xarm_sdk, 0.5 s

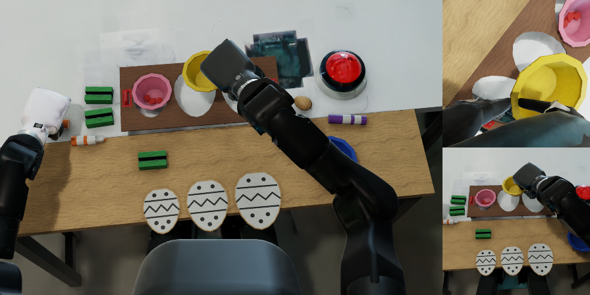R 583 2 156, 14 9 -99, 69 71 16, 7, tips -30 109 168, -34 138 180, -33 98 111, -53 109 113, -68 107 107. L 550 355 46, 1 26 -97, 96 -27 -6, 40, tips -26 125 119, -20 193 119, -5 129 78, 15 132 75, 29 135 74. Camera 20 3 1215, 37 0 -93, 0 -100 0
right.set_servo_cartesian([582.8, 1.5, 156.3, 170.7, 2.4, 135.2])
right.set_gripper_position(78)
right.move_thumb(-29.5, 109.1, 167.7)
right.move_index(-34.3, 138.0, 179.7)
right.move_middle(-32.9, 97.9, 111.4)
right.move_ring(-52.6, 109.3, 112.9)
right.move_little(-67.7, 107.3, 106.9)
left.set_servo_cartesian([550.3, 354.6, 46.0, -176.7, -14.5, 73.7])
left.set_gripper_position(564)
left.move_thumb(-26.4, 125.0, 119.1)
left.move_index(-19.8, 192.8, 118.8)
left.move_middle(-4.9, 128.5, 77.8)
left.move_ring(14.7, 131.9, 74.8)
left.move_little(28.8, 135.5, 73.7)

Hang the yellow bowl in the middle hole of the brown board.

right.set_servo_cartesian([593.6, 30.6, 100.8, 172.4, 2.0, 136.9])
right.set_gripper_position(0)
right.move_thumb(-29.5, 108.9, 167.8)
left.set_servo_cartesian([550.1, 356.2, 46.0, -176.8, -14.8, 73.7])
left.set_gripper_position(625)
left.move_thumb(-26.3, 125.7, 119.0)
left.move_index(-19.8, 192.4, 118.9)
